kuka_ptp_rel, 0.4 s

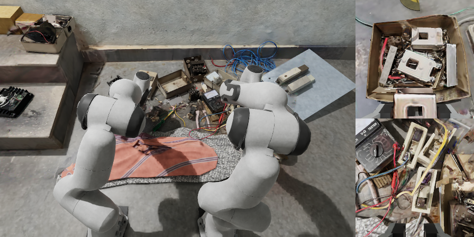R joints -21 11 8 -124 -2 135 43, 541 -387 208, 0 0 -100, -18 -98 0, 17. L joints -31 35 23 -112 0 144 -31, 612 184 90, 3 21 -98, 90 -43 -6, 41. Camera -179 -43 1141, 56 -1 -83, 2 -100 3

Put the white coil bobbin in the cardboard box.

R: GRIP(18.6)
L: PTP_REL {A1 -2.48, A2 0.05, A3 5.39, A4 -4.88, A5 5.19, A6 6.77, A7 -4.34}
L: GRIP(35.2)
